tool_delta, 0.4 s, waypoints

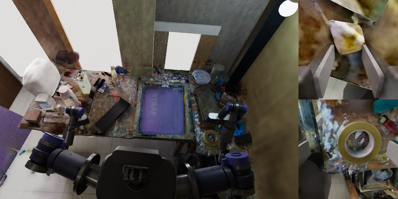R 498 1199 531, 3 100 4, 99 -2 -11, 90. L -519 1353 569, -1 100 0, 94 1 33, 31. Camera 1371, 2 85 53, 100 -2 0

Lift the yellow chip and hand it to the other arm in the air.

R498500501500500500500 L500500500500500500515
